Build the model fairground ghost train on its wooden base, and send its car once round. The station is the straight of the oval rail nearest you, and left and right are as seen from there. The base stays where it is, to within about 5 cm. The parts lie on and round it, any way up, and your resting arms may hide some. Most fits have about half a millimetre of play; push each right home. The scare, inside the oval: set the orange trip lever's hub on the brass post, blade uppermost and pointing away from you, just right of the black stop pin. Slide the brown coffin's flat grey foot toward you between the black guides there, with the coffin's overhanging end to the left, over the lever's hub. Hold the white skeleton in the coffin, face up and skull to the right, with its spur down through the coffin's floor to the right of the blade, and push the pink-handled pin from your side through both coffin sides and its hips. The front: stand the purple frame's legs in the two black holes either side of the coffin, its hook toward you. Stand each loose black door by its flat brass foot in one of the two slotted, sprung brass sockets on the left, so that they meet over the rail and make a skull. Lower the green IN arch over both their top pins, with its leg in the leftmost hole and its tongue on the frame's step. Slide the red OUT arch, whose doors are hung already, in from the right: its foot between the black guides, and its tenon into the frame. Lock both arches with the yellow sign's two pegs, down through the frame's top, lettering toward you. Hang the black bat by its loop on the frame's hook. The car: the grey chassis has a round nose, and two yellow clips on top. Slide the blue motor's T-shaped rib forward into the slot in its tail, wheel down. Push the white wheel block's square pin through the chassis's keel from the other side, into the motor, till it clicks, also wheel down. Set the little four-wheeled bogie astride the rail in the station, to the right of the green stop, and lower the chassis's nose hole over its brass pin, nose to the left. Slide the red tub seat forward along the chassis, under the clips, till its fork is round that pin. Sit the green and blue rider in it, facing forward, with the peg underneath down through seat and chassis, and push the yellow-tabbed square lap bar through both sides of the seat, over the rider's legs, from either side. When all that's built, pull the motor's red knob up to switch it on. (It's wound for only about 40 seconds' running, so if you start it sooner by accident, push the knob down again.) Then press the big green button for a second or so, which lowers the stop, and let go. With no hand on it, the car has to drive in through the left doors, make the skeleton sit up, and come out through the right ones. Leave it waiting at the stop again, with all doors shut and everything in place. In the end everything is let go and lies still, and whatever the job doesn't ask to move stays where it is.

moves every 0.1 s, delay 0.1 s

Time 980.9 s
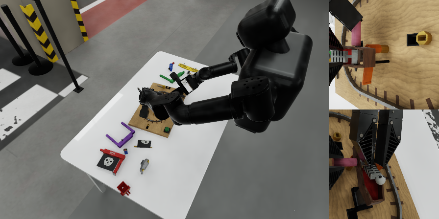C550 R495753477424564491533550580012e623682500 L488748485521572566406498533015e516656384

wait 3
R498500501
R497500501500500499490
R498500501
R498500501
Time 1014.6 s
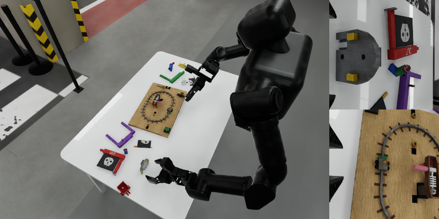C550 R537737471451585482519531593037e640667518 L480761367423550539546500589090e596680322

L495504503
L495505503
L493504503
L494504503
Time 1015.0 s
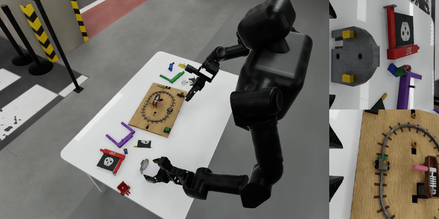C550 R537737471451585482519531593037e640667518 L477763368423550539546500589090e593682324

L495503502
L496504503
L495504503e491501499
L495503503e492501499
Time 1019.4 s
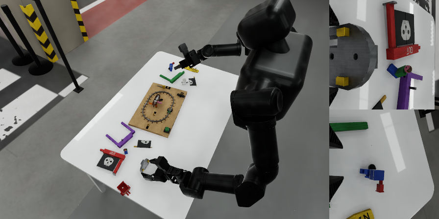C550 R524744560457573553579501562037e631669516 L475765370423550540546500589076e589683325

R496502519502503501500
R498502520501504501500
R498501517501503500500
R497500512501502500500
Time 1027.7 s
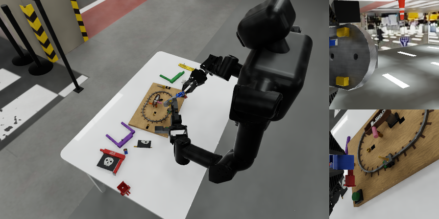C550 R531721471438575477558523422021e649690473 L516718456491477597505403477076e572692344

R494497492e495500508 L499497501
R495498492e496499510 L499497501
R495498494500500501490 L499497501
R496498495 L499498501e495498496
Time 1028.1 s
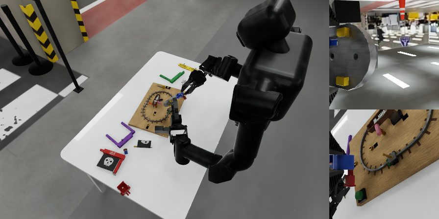C550 R529720469438575476558523421021e647691475 L515718456491477597505403477076e572692343

R498499497 Le495498495
Re500499505
Re500499505
hold
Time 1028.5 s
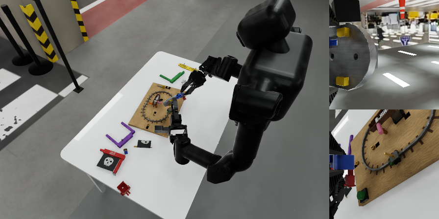C550 R529720468438575476557522421021e647691475 L515717457491476597505403477076e571691343

R499498500
R499498499
hold
hold
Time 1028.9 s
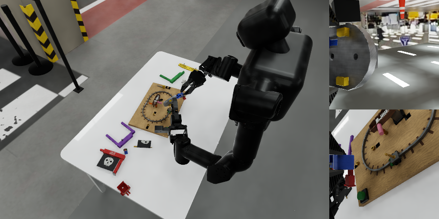C550 R528720468438575476557523421021e647690476 L515718457491476597505403477076e571691343

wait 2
R498501499501500500490
R497501499502499500490
R496501498
R497501498
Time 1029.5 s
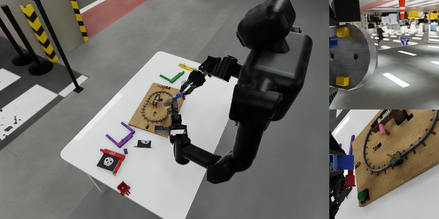C550 R527719468438575477558524422021e646690476 L515718457491476597505403477076e571691343

R497501496
R497501496e496499507
R496500496e496499509
R497500497
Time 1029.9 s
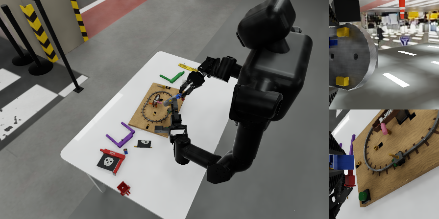C550 R526720466438575477558524422021e645691477 L515718457491476597505403477076e571691343

R498500498
hold
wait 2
R498501498
R495501496
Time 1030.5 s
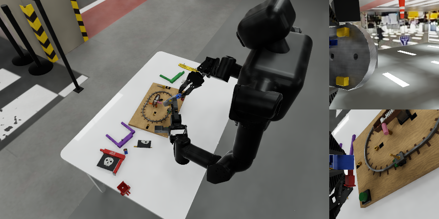C550 R525720466438575477558524422021e643690478 L515717457491476597505403477076e571691343

R494501495499500501490
R494501496
R497500498
Re499499504
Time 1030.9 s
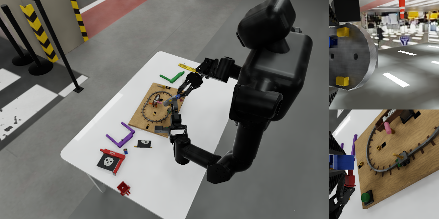C550 R523720464437574476558524422021e642691478 L515717457491476597505403477076e571691343

Re500499505
hold
hold
hold
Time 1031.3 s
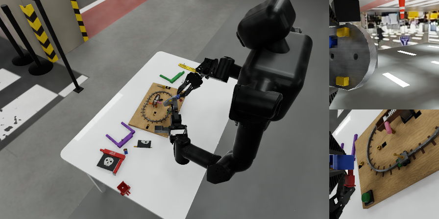C550 R523720464437574476558524422021e642691478 L515717457491476597505403477076e571691343

R497500498
R495500496
R495500497
R495500497
R494500496
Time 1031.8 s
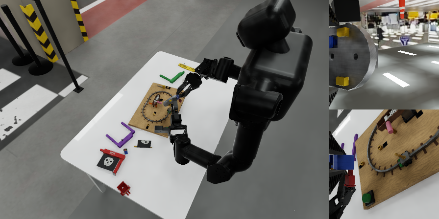C550 R522720463437574476558524422021e640691478 L515717457491476597505403477076e571691343

R495500497
R495500497e495499507
R494501496e494499507
R496500497
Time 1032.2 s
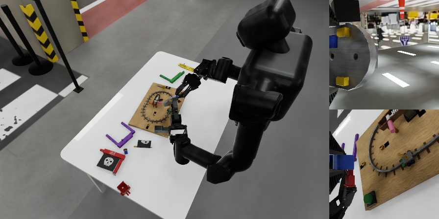C550 R520720462437574476558524422021e638691479 L515718457491476597506403477076e571691343

R498500498
hold
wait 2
R498500499500501501490
R497500498
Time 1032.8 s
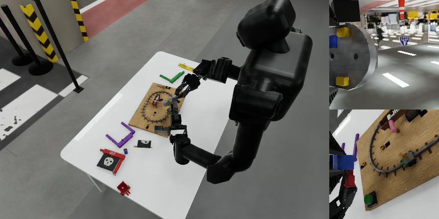C550 R519720462437574477558524422021e638691479 L515718457491476597506403477076e571691343

R498500498
L502499500
L502499500
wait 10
R500500500500500500514
R500500500500500500510
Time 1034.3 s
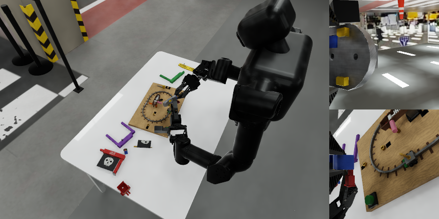C550 R519720461437574477557524422022e637691479 L515718456491477597506403477076e571691342

R500500500500500500508
L497499500
L496499500
L496499500
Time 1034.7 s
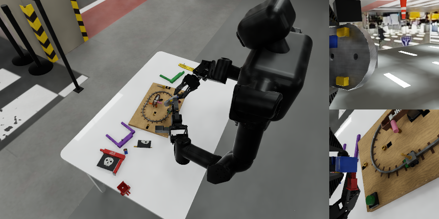C550 R519720461436574477557525422030e637691479 L516718457492476597505403477076e571691342

L497500499
L497500499
hold
hold
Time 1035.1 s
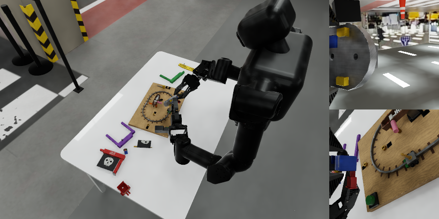C550 R519720461436574477557525422030e638691479 L516718457491476597505403477076e571691343

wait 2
R504496502
R507491503
R512485504
R515482504
R514492517500501498507
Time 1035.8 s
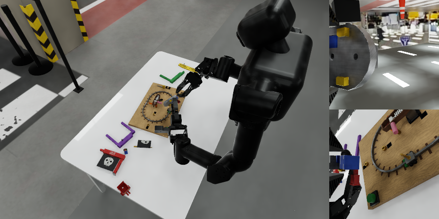C550 R523715462437574477557524422030e639690482 L515718457491476597505403477076e571691343

R511503529501503495507
R508506531501504494506
R506508530501503493500
R505511533501504492500
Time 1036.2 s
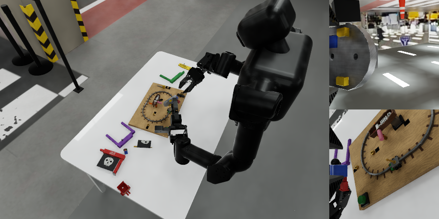C550 R527717473442579479557520420036e639688487 L515718457491476597505403477076e571691343

R505512535502505492500
R505511533501504491500
R505512535501504490500
R504511535502505491500
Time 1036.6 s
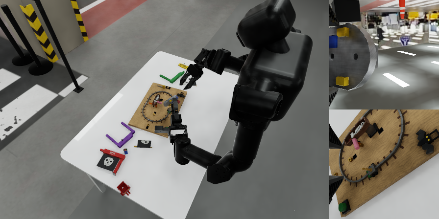C550 R530722486452586483554514417037e635685495 L515718457491476597505403477076e571691343

R505512534502505490500
R505513533502505489500
R504512533502505490500
R505512533501505490500
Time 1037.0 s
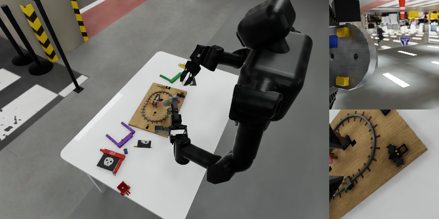C550 R532727498463592488551509414037e630681501 L515718457491476597505403477076e571691343

R506513534501505490500
R505512534502505490500e486482522
R506512533502505490500e485480522
R506511537502505490500
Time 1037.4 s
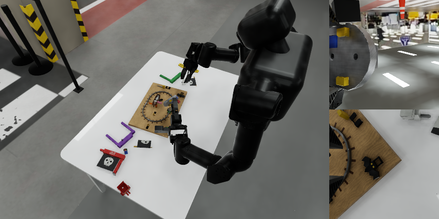C550 R534732510476597491546503411037e624676508 L515718457491476597505403477076e571691343

R505511534501504491500
R505511533501504491500
R506512534502504490500
R506512532502504491500e483483511
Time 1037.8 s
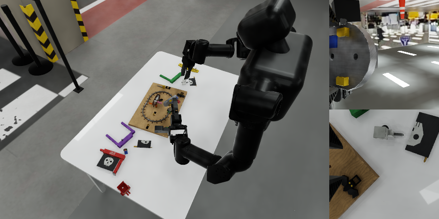C550 R537738526490599495540499408037e618669513 L515718457491476597505403477076e571691343

R502507518501502495500e490486510
R502504518501501497500
R503506517501502496500
R504507518501502496500
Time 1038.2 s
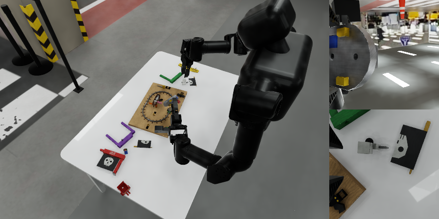C550 R538741534497600496536497407037e613665516 L515718457491476597505403477076e571691343

R501505512500501497500
R501504509e493492504
R500505505e495494503
R500505506
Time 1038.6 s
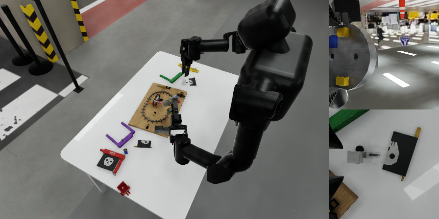C550 R539743537499600495536496407037e611664516 L515718457491476597505403477076e571691343

R500507503501500499500
R500507501
R499507501
R500506502
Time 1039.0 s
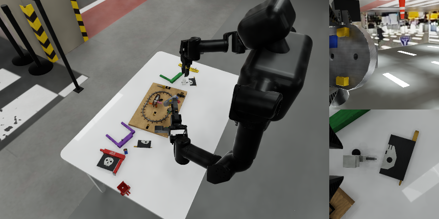C550 R539745539500600497536497407037e611664516 L515718457491476597505403477076e571691343

R500504500
hold
hold
hold
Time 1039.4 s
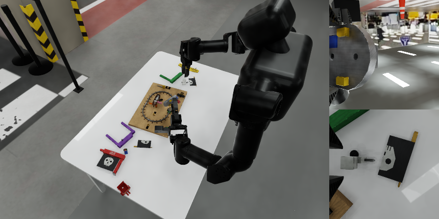C550 R539746539500600497536497407037e610664515 L515718457491476597505403477076e571691343

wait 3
R500506499500501499500
R500511499
R500514499500502500500
R502514499
R502509499
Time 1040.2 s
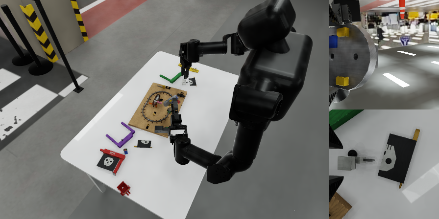C550 R539751539500600497534497406037e609666514 L515718457491476597505403477076e571691343

R501507499
R500507500
R501509499
R501508500
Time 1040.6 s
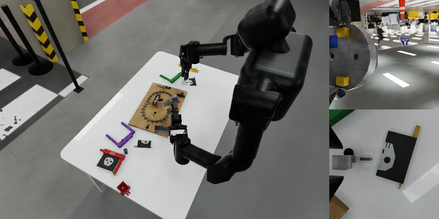C550 R539754538500600497533497406037e609667513 L515718457491476597505403477076e571691343

R500506499
R500506499
R500507499
R501506500
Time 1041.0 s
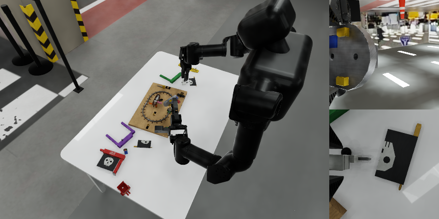C550 R539757538500600497533497406037e608667512 L515718457491476597505403477076e571691343

R501503500
hold
R500500500499500500464
R500500500499500500464
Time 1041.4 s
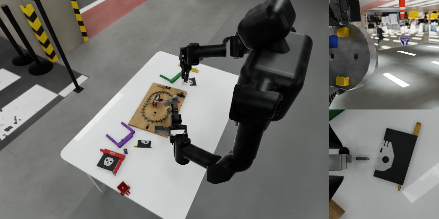C550 R539758538500600496533496406029e608668511 L515718457491476597505403477076e571691343

R500500500500500500473e499503496
R500500500500500500480e500503496
R500501498499500500480
R500500501500500500480
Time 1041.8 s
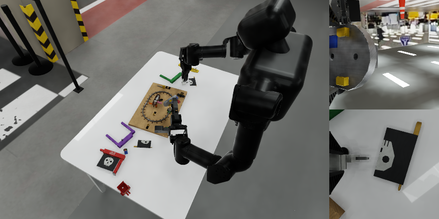C550 R539758538500600496533496406021e608668510 L515718457491476597505403477076e571691343

hold
hold
hold
hold
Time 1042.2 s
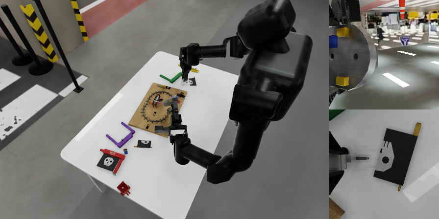C550 R539757538500600496533496406021e608668510 L515718457491476597505403477076e571691342

hold
R500494499 L502497494
R500487499 L504495489500500499490
R499477497 L506494485
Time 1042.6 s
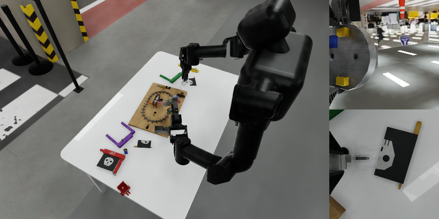C550 R539756538500600496533496406021e608668511 L516717455491476597505403477076e571691341

R497470495500500502490 L507494485500501498490
R493469486499499504490 L507493484500501497490
R494472479498499505490 L507493483500501496490
R494476475497499506490 L507493484500501496490
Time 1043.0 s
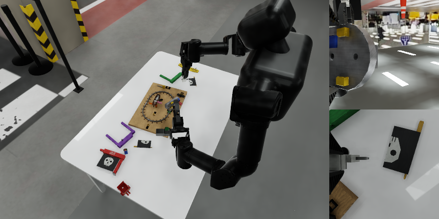C550 R538745533497600494534496406021e611667514 L518714449491476597502403476076e574689335

R494476475497499506490 L510491479500501494490
R494475474497499507490 L514488473500502491490
R494476474497498507490 L516489471499502491490
R495477474496499507490 L515492479500502490490
